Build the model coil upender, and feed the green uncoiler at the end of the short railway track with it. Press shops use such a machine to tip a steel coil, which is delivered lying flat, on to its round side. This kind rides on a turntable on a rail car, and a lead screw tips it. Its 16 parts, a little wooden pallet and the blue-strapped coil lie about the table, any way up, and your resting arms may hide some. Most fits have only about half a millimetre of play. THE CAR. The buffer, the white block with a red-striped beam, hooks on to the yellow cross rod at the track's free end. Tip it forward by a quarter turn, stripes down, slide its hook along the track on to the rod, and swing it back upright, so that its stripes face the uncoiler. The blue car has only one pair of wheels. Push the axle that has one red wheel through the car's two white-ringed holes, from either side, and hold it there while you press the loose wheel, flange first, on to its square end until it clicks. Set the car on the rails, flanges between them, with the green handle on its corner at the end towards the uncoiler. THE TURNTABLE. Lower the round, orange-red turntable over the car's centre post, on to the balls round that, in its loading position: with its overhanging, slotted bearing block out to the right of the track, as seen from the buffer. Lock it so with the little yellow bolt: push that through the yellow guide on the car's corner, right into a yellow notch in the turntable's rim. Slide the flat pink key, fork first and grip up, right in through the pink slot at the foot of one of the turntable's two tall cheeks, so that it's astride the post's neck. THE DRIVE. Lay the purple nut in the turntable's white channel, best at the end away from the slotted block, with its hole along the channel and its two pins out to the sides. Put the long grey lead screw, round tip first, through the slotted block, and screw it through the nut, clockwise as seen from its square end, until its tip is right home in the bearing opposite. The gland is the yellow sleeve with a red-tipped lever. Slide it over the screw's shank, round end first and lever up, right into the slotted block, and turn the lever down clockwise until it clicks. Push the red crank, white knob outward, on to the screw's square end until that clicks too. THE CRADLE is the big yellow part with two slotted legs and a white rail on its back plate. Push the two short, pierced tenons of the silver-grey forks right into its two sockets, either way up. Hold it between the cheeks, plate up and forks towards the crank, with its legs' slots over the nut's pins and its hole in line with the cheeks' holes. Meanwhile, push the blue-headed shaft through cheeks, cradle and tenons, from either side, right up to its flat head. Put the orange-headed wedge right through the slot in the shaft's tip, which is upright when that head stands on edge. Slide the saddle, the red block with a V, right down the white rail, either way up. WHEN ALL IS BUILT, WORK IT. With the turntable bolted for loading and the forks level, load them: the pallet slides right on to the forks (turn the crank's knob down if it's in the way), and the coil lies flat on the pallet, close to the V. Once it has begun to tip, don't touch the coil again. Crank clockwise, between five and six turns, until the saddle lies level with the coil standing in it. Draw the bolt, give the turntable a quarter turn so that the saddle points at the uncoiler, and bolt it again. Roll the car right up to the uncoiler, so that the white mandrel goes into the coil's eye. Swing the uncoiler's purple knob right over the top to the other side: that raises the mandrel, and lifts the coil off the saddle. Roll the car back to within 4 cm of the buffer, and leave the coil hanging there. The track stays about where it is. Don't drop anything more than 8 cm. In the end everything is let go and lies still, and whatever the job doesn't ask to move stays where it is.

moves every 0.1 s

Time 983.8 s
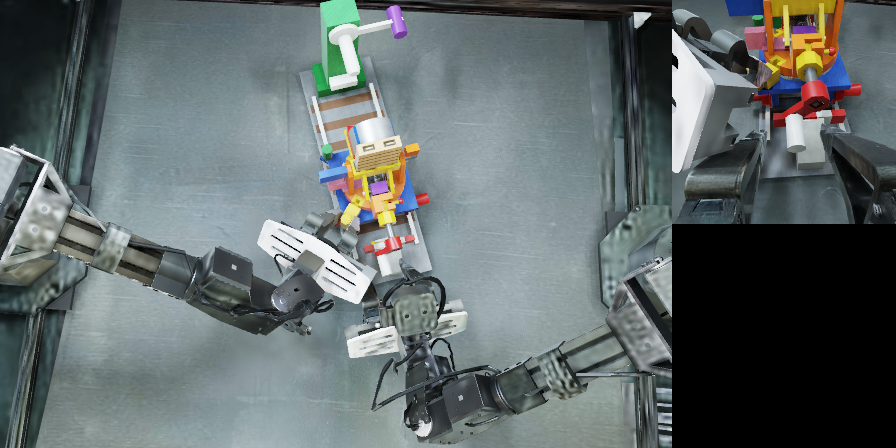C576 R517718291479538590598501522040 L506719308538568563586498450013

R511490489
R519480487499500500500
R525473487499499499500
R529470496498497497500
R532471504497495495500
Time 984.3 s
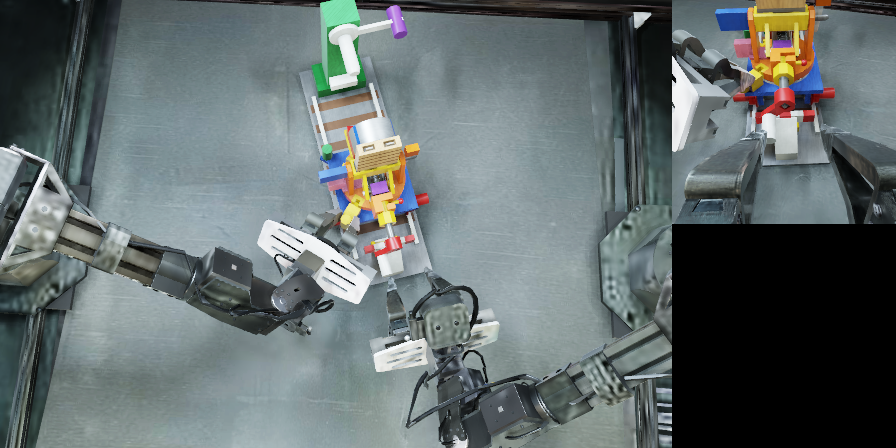C576 R525709287478540589597499525040 L506719308538568563586498450013

R529475508497494495500
R531482512496491493500
R533489515494487491500
R524495512495490493500
R522502514495488493515
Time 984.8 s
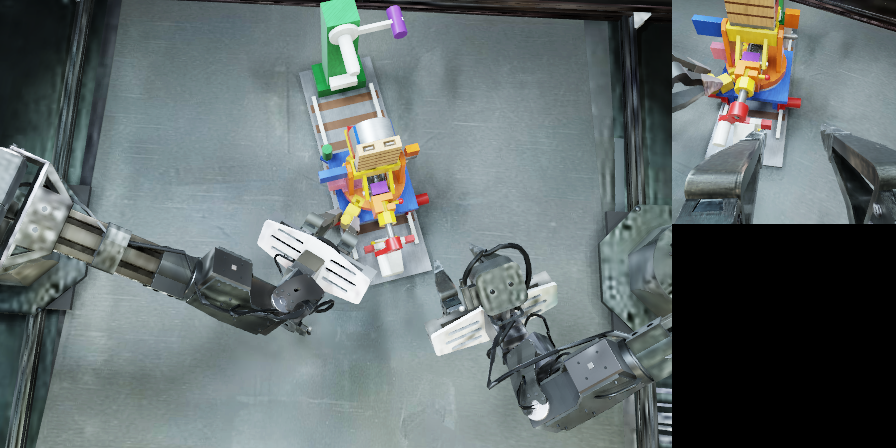C576 R538701292469549582592492539043 L506719308538568563586498450013

R524506518495485491515
R523509522494482492508
R520512525494481493500
R513514528495480496500
R507513529496480498500
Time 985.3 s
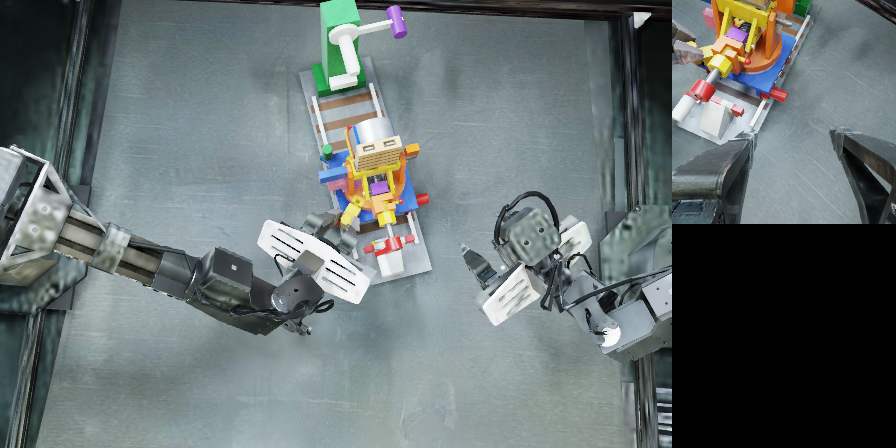C576 R546704301452559565576490564054 L506719308538568563586498450013

R500507531498481501500
R495501533499482504500
R490494534502483506500
R489490535504485506500
R490488536507486504500
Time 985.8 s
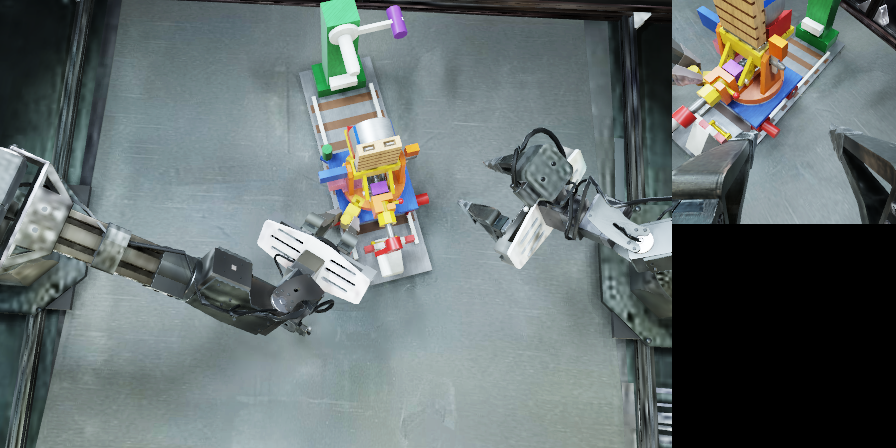C576 R543700316432552551557494582054 L506719308538568563586498450013

R492487536508487503500
R495492524505491501500
R498494525506491498500 L500499501
R498492527507489496500 L500500502
R499494524505493497500 L499500503
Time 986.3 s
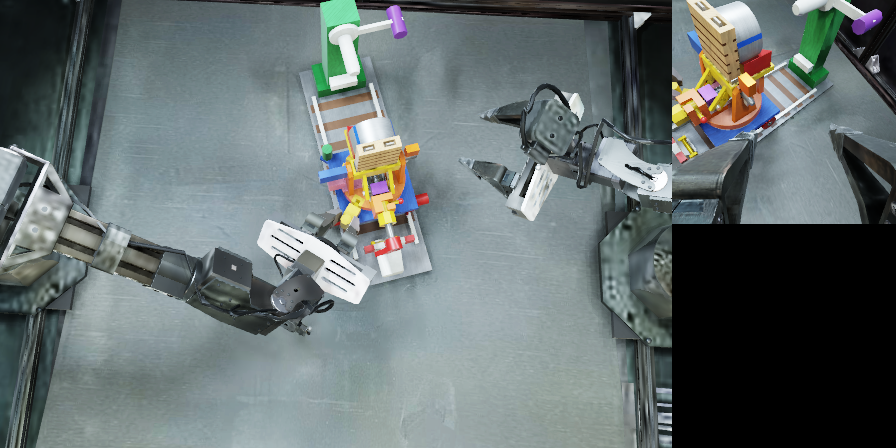C576 R543695329424546546544485588054 L506719308538568563586498449013

R498494527502493495500 L499500506
R495492527502490494500 L497500509
R498496527500494493500 L497500508
R492497528498493490500 L496500513
R483497530496489488500 L495500517
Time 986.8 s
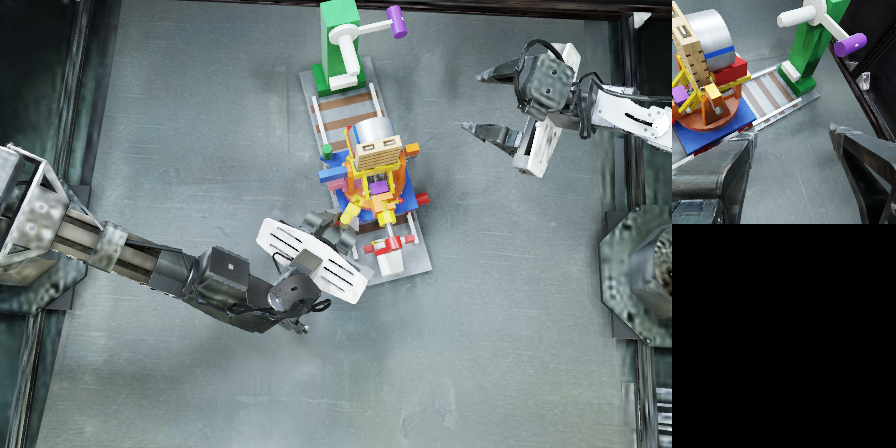C576 R541692340423552537530479593054 L505719308540567562585498448013

R488499526496493491500 L495500517
R484496525494493492500 L495499520
R476493525492490492500 L495499520
R479495523493492494500 L495500517
R480493526493491494500 L494500519
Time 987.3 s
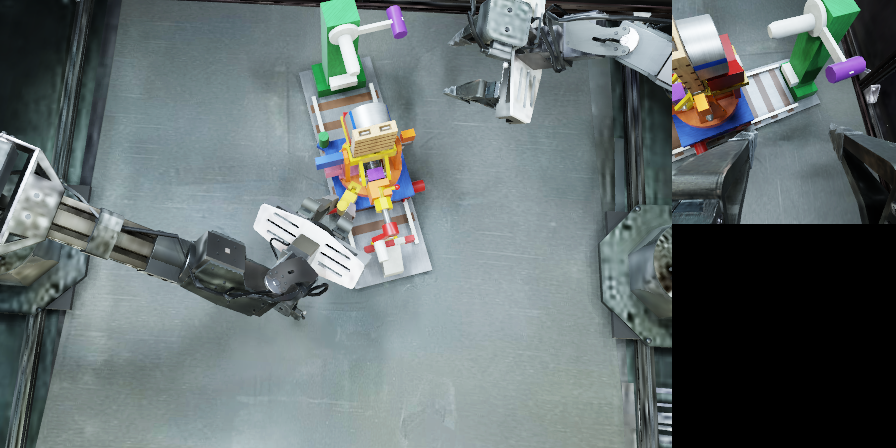C576 R534690349427564522514483598054 L504719313540568562586498448013

R477491528492488492500 L494499520
R479489532492486491500 L493500523
R483490532492486491500 L493499522
R489493523494491495500 L495500518
R492497520495492495500 L496500515
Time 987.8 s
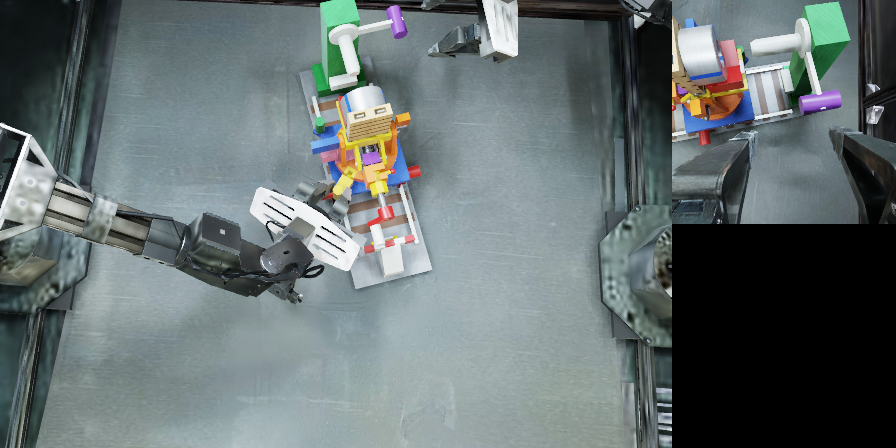C576 R528686360433574502493491599054 L503719318539568562586497449013

R492497518495491496500 L496500513
R493498519495491496500 L496500513
R495499515496493497500 L496500514
R495501511497495499500 L496499513
R494503507498496500500 L496500512
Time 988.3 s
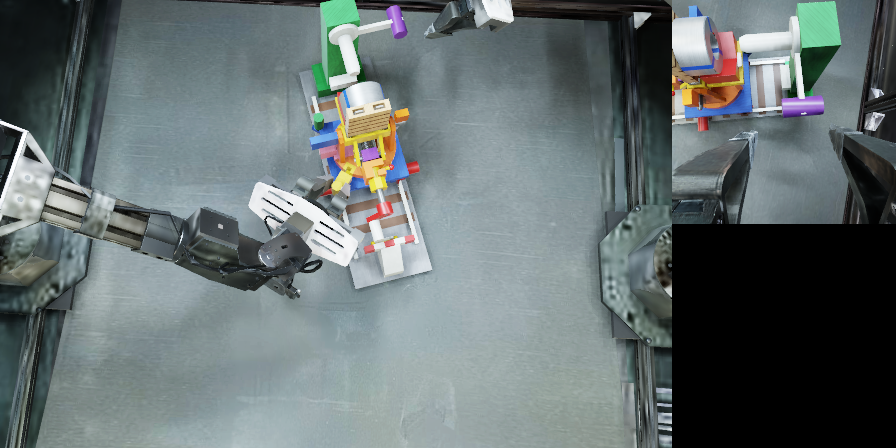C576 R527687365438578491481496598054 L502719320540568562586497448013

R493504506498497500500 L497500510
R493504506498497500500 L497499510
R492504505498497500500 L497500510
R493503505498497500500 L496500511
R493502503 L497500511
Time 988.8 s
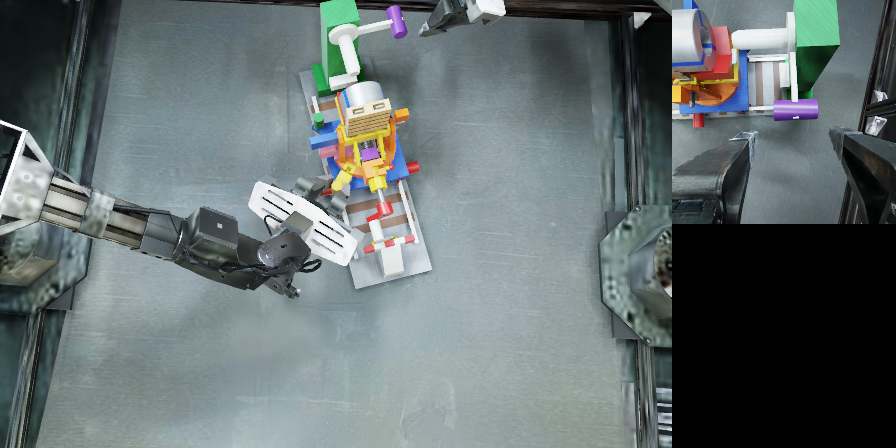C576 R525690367441580487477499597054 L502719320540568562585497448013

R495499502 L497500511
R496499501 L497500511
R496498501 L496500511
R497498501 L497500511
R496498500 L497499511
R496498500 L497500511
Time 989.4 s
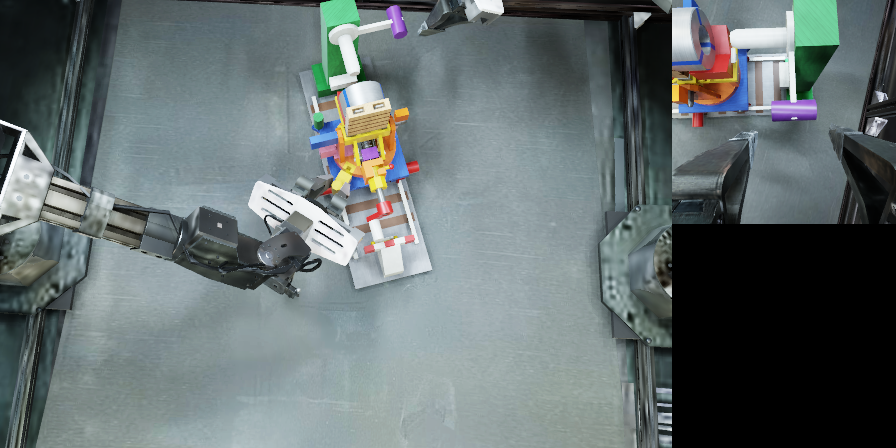C576 R525690368441580486476499597054 L502719320540568562585497448013

R496498500 L497499511
R496498500 L497501510
R497498501 L497499510
R498498500 L497500510
R497498500 L497499510
R497498500 L497499510
R498498500 L496500509
R498498500 L497500509
R497498500 L497500509
R497497500 L497500510
R497497500 L497499509
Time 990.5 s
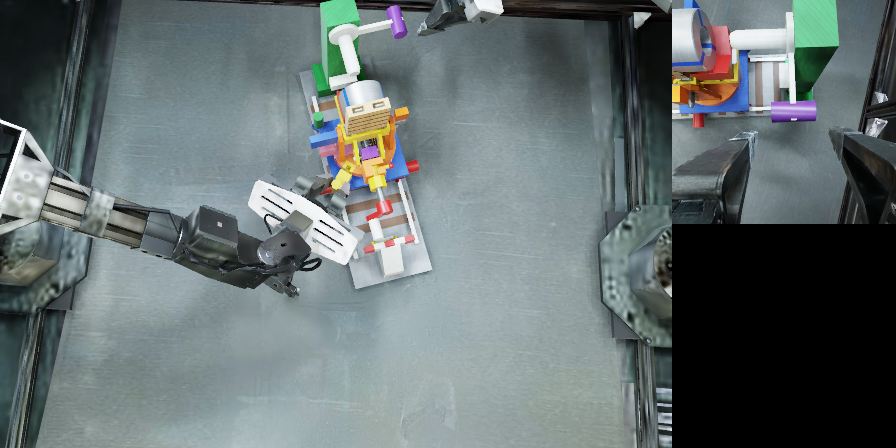C576 R524690368441579486476499597054 L502719320540568562585497448013

R497497500 L497499509
R498499500 L497499509
L497500509
L497500510
L498500509
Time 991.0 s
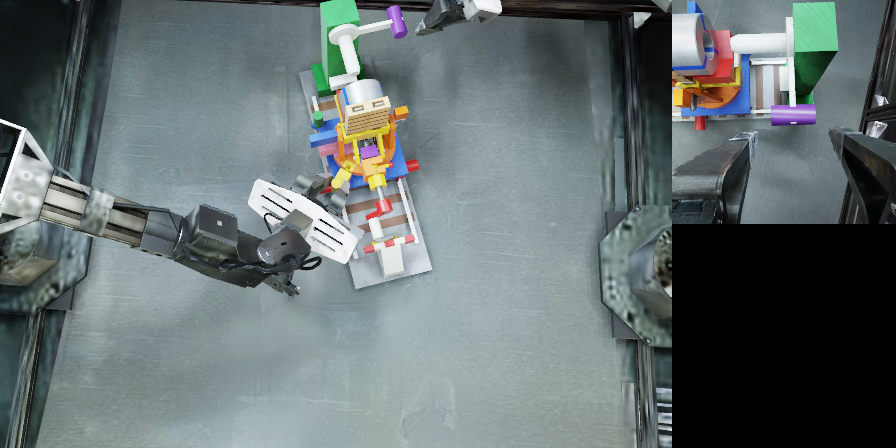C576 R524689367440579486476499597054 L502719321540568562586497448013

L498499508
L498499506
L498499507
L498500506
L498500506
L497499506500499501504
L497499506
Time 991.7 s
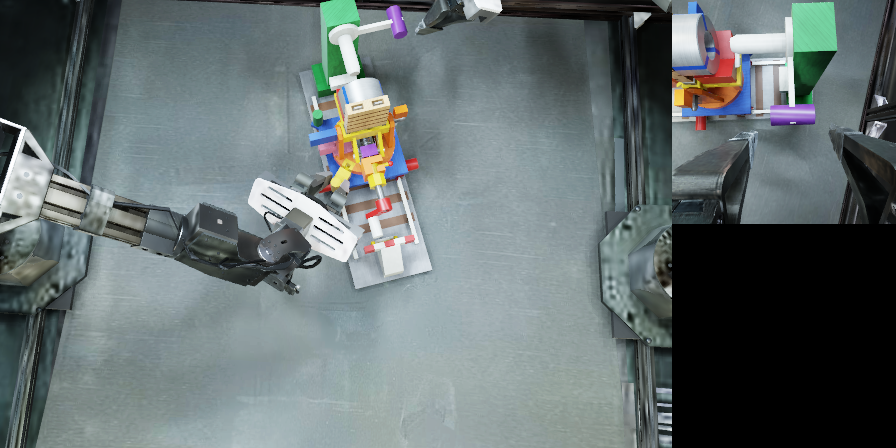C576 R524689368440579486476499597054 L502719321539568562586498448015

L497499507
L497498507
L497498509
L496499511
L496498512
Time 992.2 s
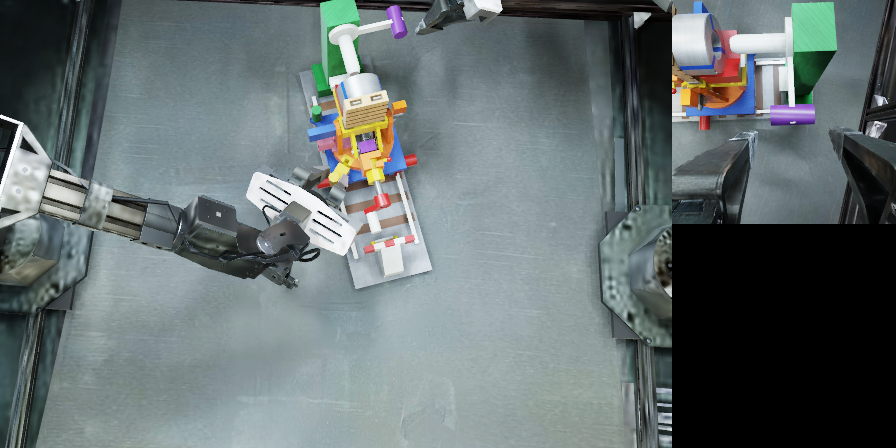C576 R524689368440579486476499597054 L501719324539568562586498449016

L497498512
L497498510
L497499510
L497497510
L497498509
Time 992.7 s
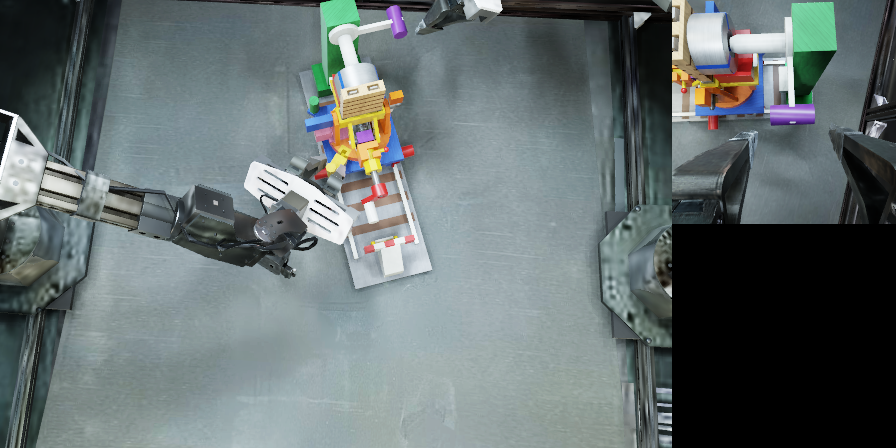C576 R524689368440579486476499597054 L500719327539568562586498449016

L497498509
L498498508
L498498506
L499497504
L499498503
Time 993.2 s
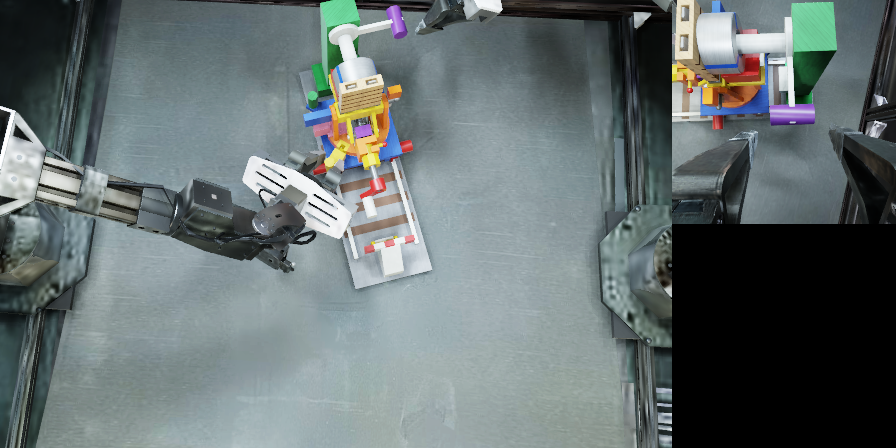C576 R524689368440579486476499597054 L500719329539568562586498449016

L500498502
L499498503
L499499502
L499498503
L499498503
L499498503
L499498503
L499498503
L499498503
L499498503
L499498503
L499499502
L499498503
L500498503
L499498503
L499498503
L499498503
L499498503
L499498503
L499498502
L499498502
L500498502
L500499502
hold
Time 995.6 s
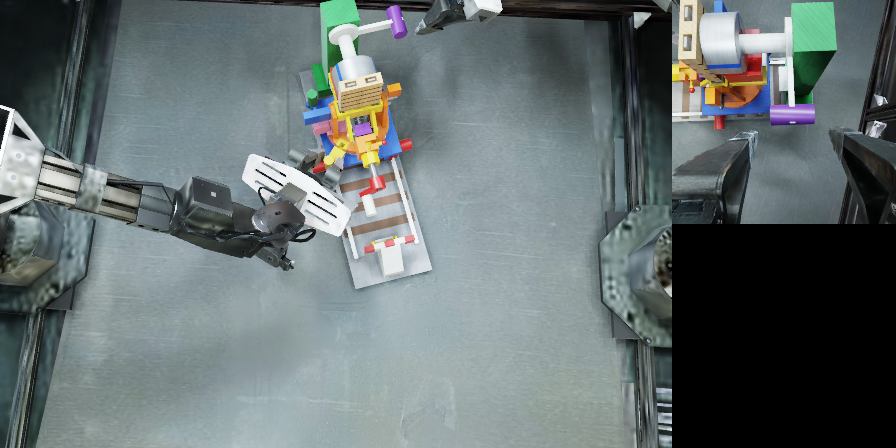C576 R524689368440579486476499597054 L500719329538568562586498449016

L501498499
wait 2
L500499501
L499499503
L499499506
L498499507
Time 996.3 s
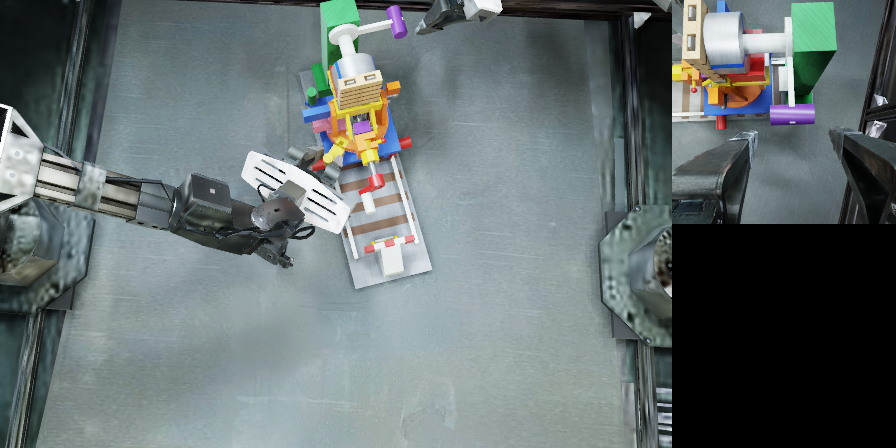C576 R524689368440579486476499597054 L499719330538568562586498449016

L498499507
L499499507
L499499505
L499500504
L500499504
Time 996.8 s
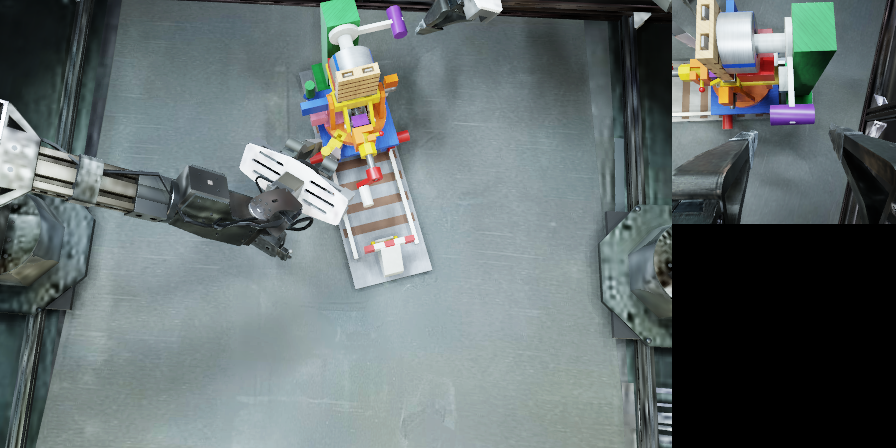C576 R524689368440579486476499597054 L499719333538568562586498450016

L500499504
L499499505
L499499506
L498501505
L499500504
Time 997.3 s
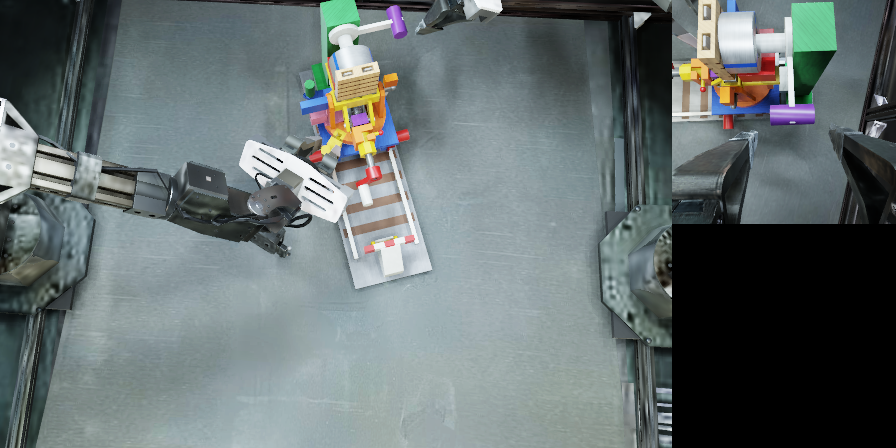C576 R524689368440579486476499597054 L499718334539568562586498449016

L499500503
L499500503
L499500503
L499500504
L499500503
L499500503
L499500503
L499500503
L499500503
L499500503
L499500503
L498500503
L499500502
L499500503
L499500503
L498500503
L498500503
L499500502
L499500503
L499500503
L499500503
L499500503
L499500502
R497503499 L499500501
R493506499 L500500500
R494507498
R493508496 L500500499500500500493
R493509495 L500500498500500500493
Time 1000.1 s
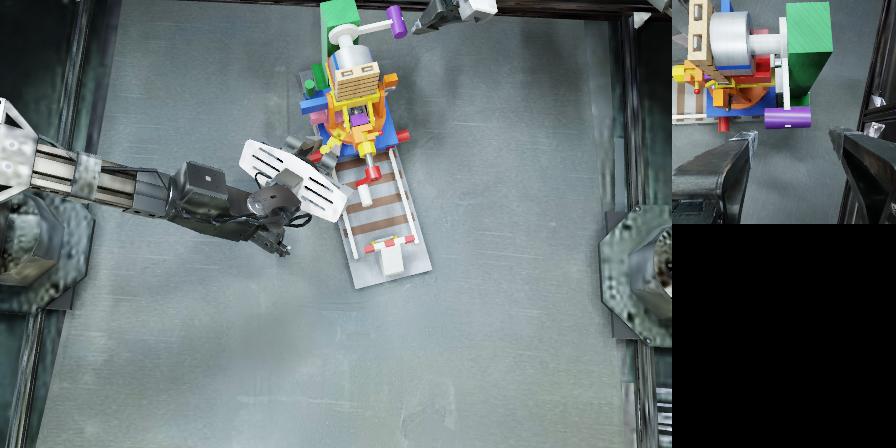C576 R523691369440579487477498597054 L499718334539568562586498449014

R492510495 L501500498500500500495
R493509495
R494510494
R494510494
R495508494
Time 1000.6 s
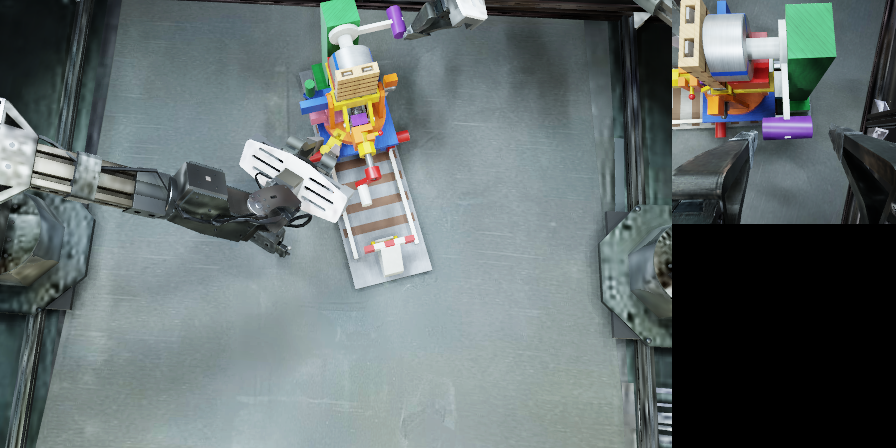C576 R520693368440579487477498597054 L499718334539568562586498448012

R496507496
R496506494
R497505495
R498504495
R499504495
R498504496
R499504496
R499503496
R498503496
R498504495
R499504495
R499503496
R498503495
R498502495
R498503496
R498503496
R498503496
R499503496
R498502496
R498503495
R499503496
R499503496
R499503496
R499502496
R498503495
R499502496
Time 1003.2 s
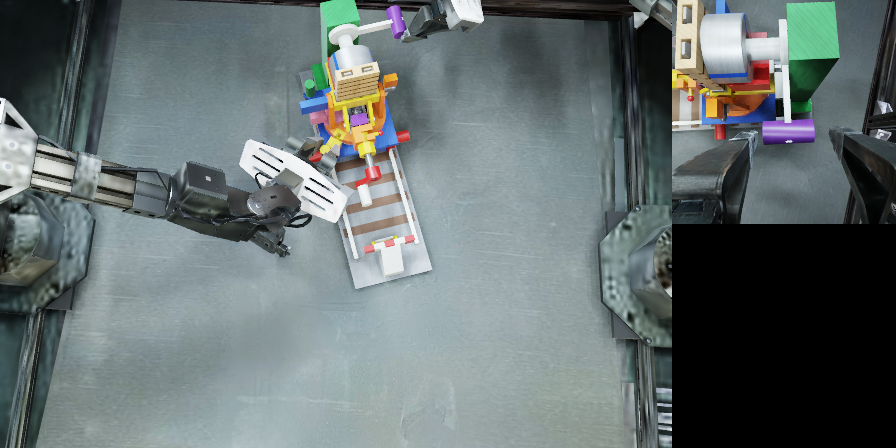C576 R520694368440579487477499597054 L499718334539568562586498448012

R498503496
R499502497
R499503496
R498503495 L502500498
R498506493 L503501497
R498504495500499500492 L503501497
R498503495500499500492 L502500498
R499501497500500500495 L503500497
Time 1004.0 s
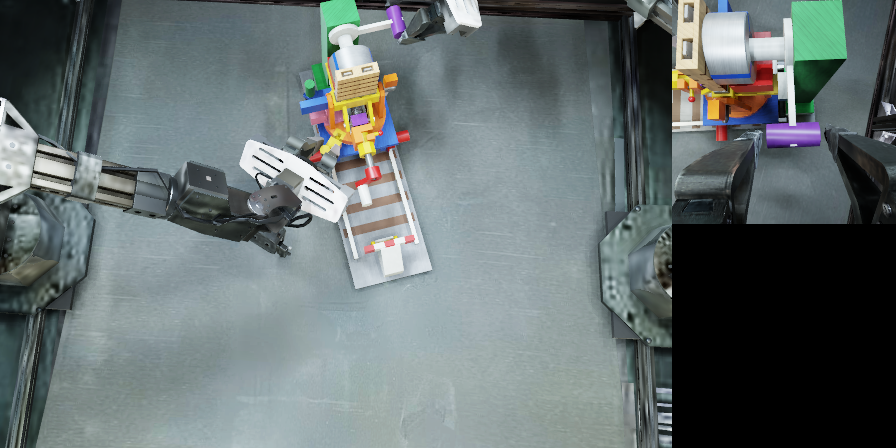C576 R519696367440579486476499597047 L499718334539568562586497449012

R499501496 L503500497
R499500497 L502501497
R499499496 L503501497
R499500497 L503501497
R499500497 L503500498
R500499498 L503499497
R500499498 L502500498
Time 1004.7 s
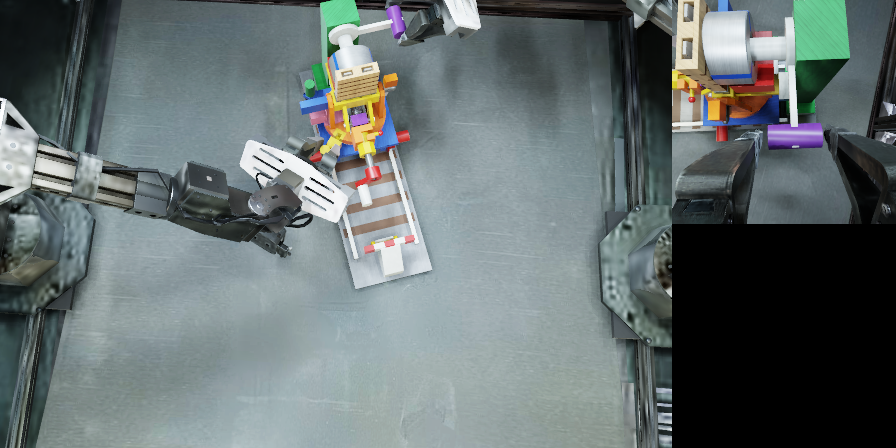C576 R519696367440579486476499597046 L499718334539568562586498449012

R500498498 L503500497
R499498498 L503500497
R500498498 L502501497
L503500497
R500498498 L503500497
R500497500 L503500497
R499497499 L503500497
R500497499 L503500497
R500497499 L502500497
R500497499 L503500497
R500497499 L502500498
R500497499 L502501497
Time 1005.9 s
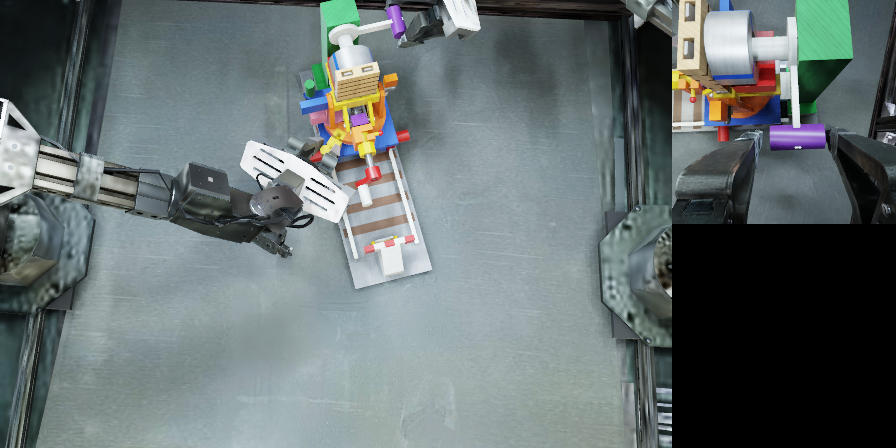C576 R519696366440579486476499597046 L499718334538568562586498450012

R500498500 L502500498
R500499500 L502500498
L502500498
L502500498
L502500498
L502500498
L501501498
L501501498
L502500498
R500498501 L502500498
R500498503 L502499499
R500498503500500500494 L501500498
R500498503501500500494 L501501498
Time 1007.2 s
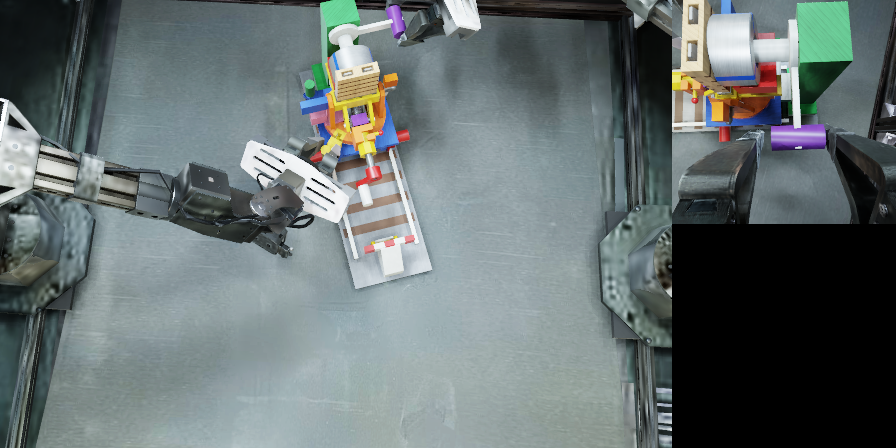C576 R519696366440579486476499597043 L499718334538568562586498450012

R500500503500500500489 L501500498
R500500502500500500489
R500500501500499500489 L501500498
R500501501500499499494
R500500501500500500494
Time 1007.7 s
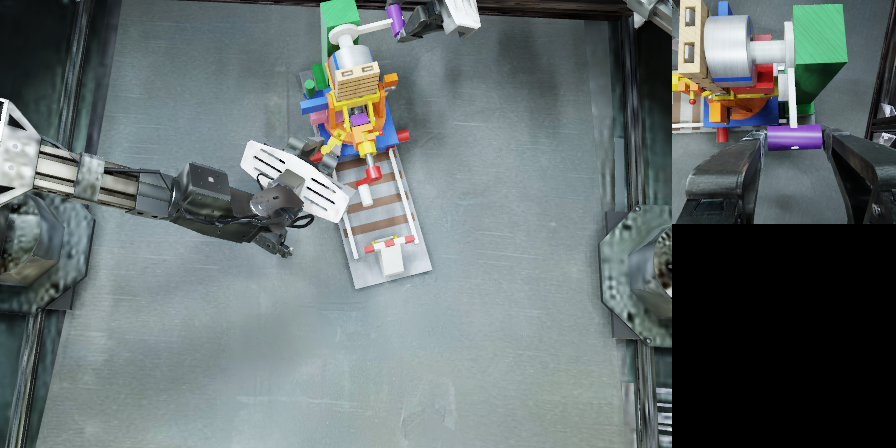C576 R519695367440579487477498597039 L499718334538568562586498450012

R500500501500499500494
R501501501500500500504
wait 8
R500497500
R500492500
R499487500
R498481500
R495477499
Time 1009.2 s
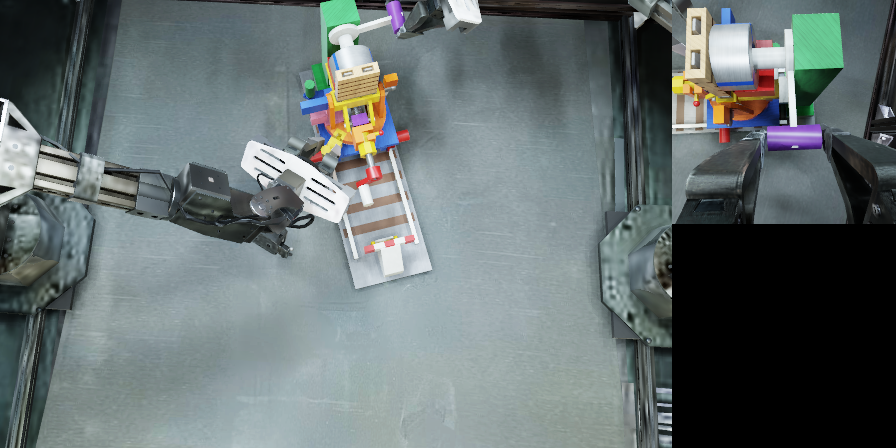C576 R519692366440579486476499597039 L499718334538568562586498449012

R493474498
R489471497
R486472496
R483475495
R481478496
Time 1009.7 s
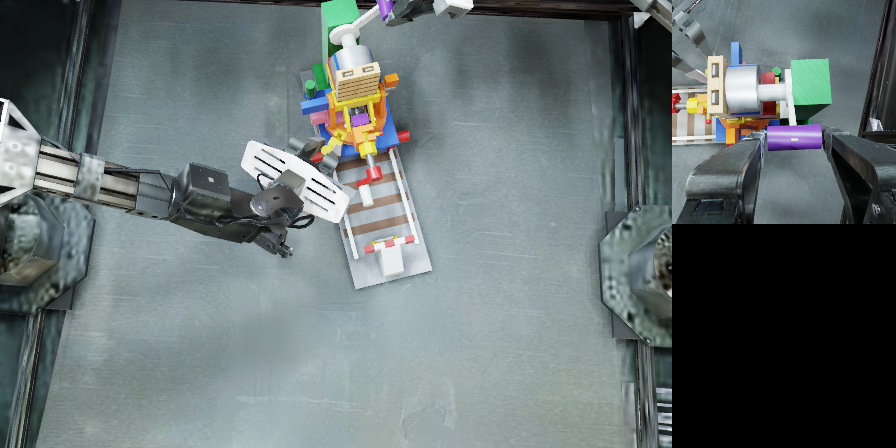C576 R513683365440579486477499597039 L499718334538568562586498449012

R478482494
R476484494
R474487493
R472490493
R471495493
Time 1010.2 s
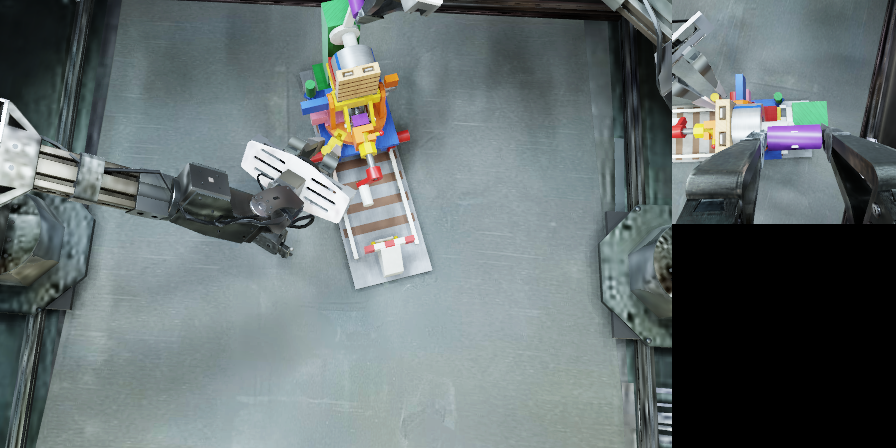C576 R504678363440579486477499597039 L499718334538568562586498449012

R471498492500499500500
R471501493501499498500
R472505492502499497500
R473510493502500497500
R475512494502500497500
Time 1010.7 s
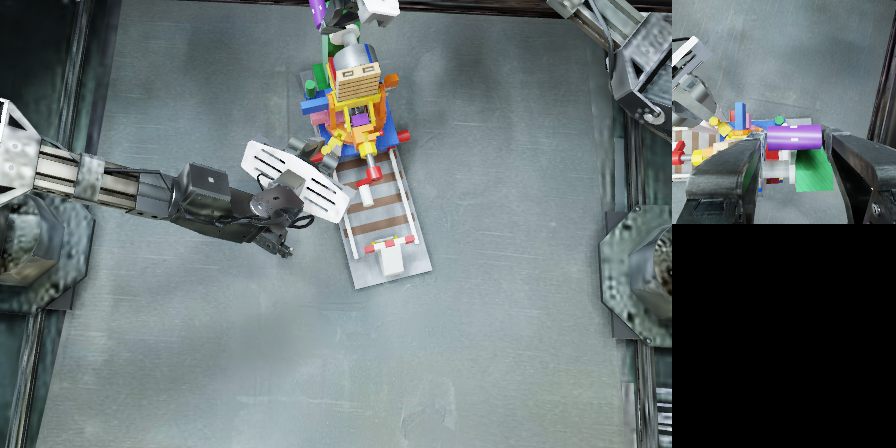C576 R493680360443581486476500597039 L499718334538568562586498449012

R478517494502500496500
R479519494502500495500
R483522496502500495500
R486522497502500496500
R491514498
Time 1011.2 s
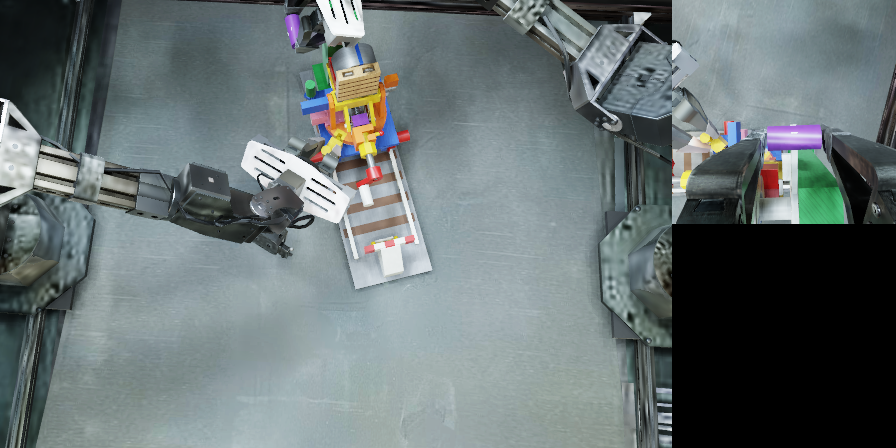C576 R486689358448585488476500597039 L499718334538568562586498449012

R494514499502500498500
R495514499502500497500
R496515500502500497500
R497513500
R499510501502500498500
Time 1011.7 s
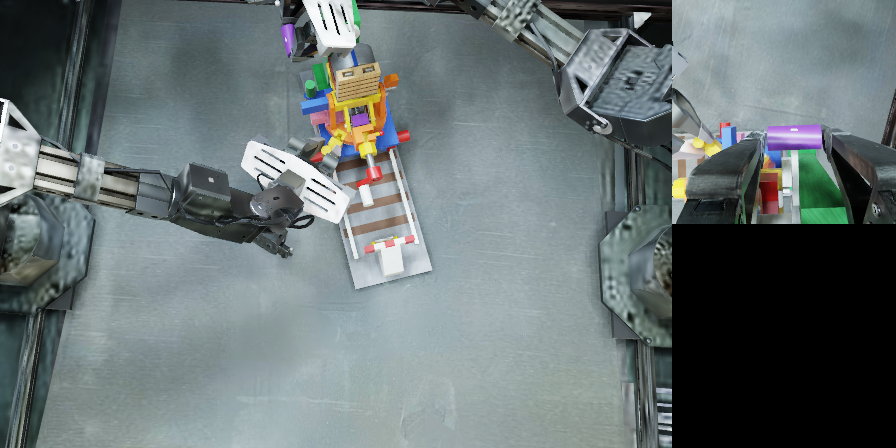C576 R485693358451586489476499597039 L499718334538568562586498449012

R499511500
R499511500
R499511500
R500511501
R500509500
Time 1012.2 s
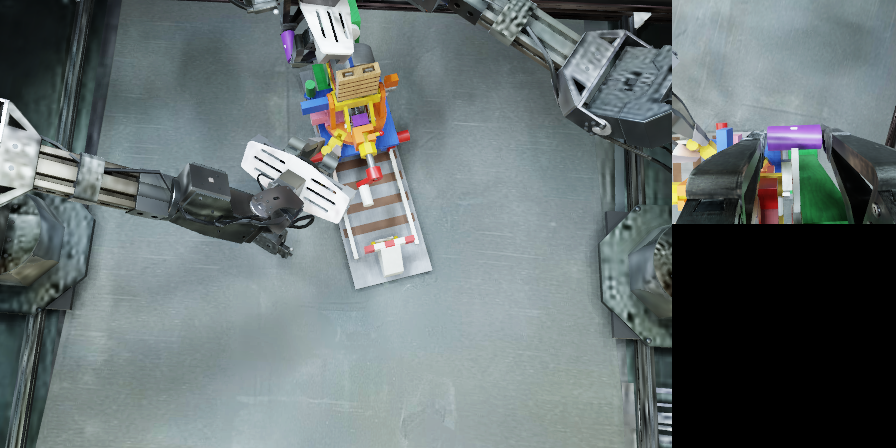C576 R485697358452587489476499597039 L499718333538568562586498449012

R500505500
R500502501
hold
hold
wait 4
R500500500500500499514
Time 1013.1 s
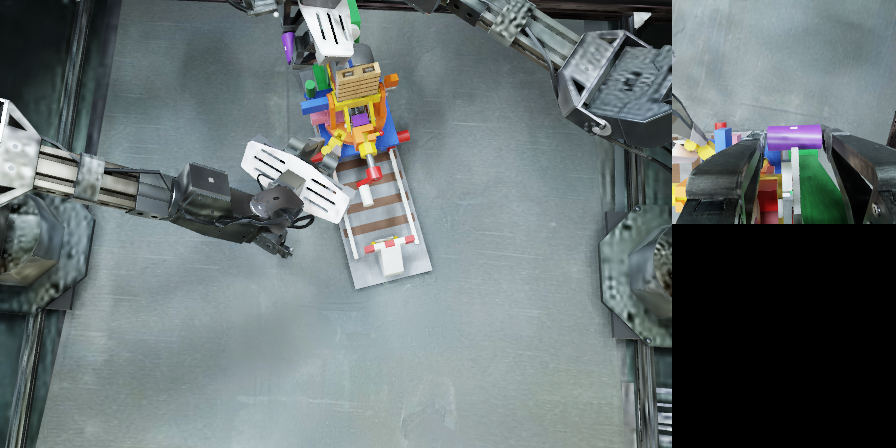C576 R485698358452587489476499597041 L499718333538568562586498449012

R500500500500500499512
R499499501500500500508
R498498501
R498498501
R498499502
R497498501
R498498502
R497498500
R498498501
R497493502
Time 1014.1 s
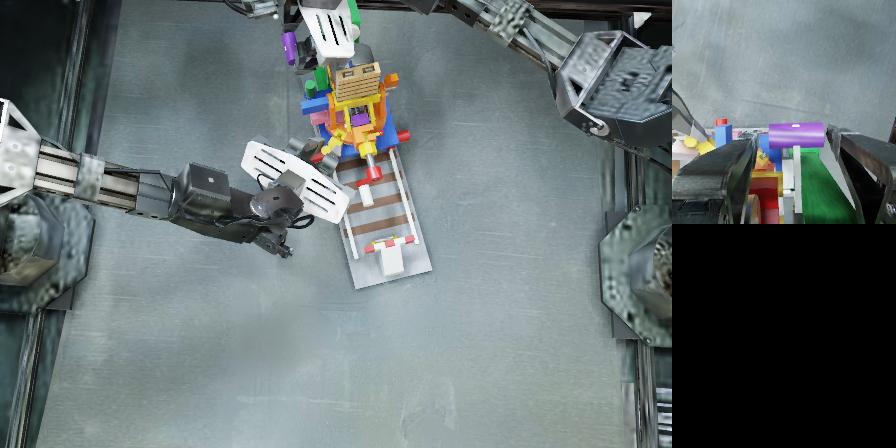C576 R486698357454588489475499597050 L499718333538568562586498449012

R496489500
R500480502500501503500
R502472501499500505500
R509462504498500508500
R515452507499501510500
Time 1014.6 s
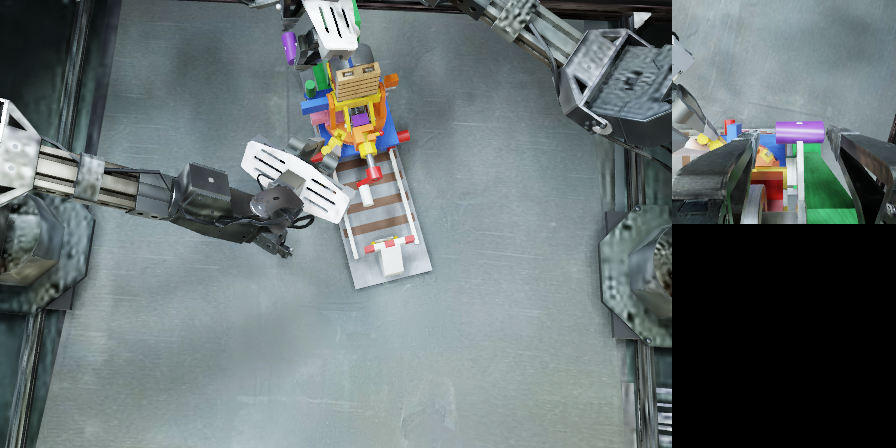C576 R486692357451586486475501597050 L499718333538568562586498449012

R528450513499502512500
R537455515498501512500
R541466514498501512500
R542477515498502511500
R537484512498502510500
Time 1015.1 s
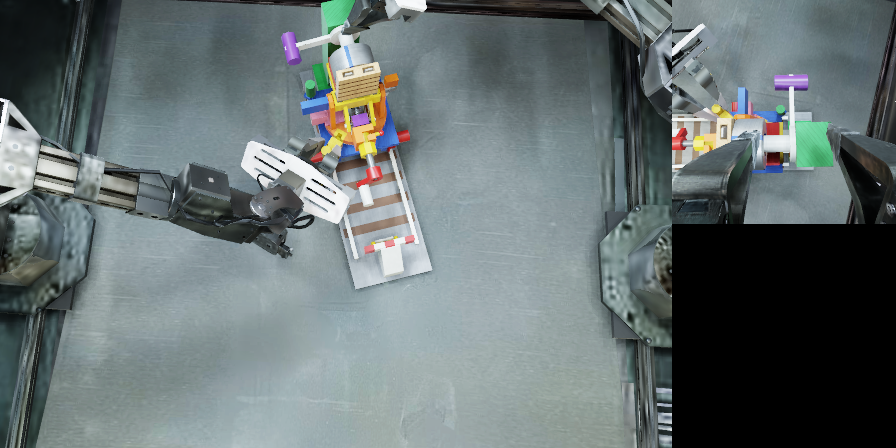C576 R502679361439577484474499597050 L499718333538568562586498449012

R537491511497502509500
R539496510498502509500
R539500511498502508500
R538504510497502509500
R536508507497502509500
